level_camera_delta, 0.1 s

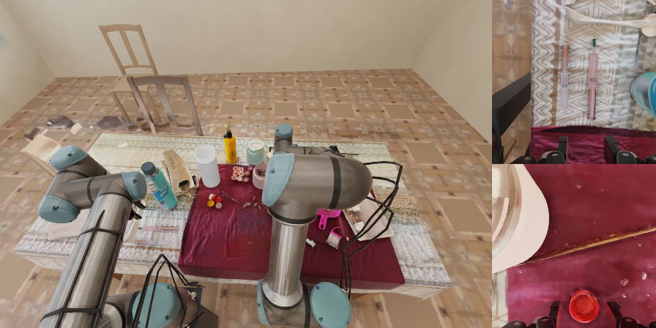R 143 899 675, 0 100 0, -9 0 -100, 48. L -414 698 365, 21 98 0, 0 0 100, 38. Camera 929, -2 77 64, 100 3 0

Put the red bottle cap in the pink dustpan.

R500518499500500500500 L500500500500500500499
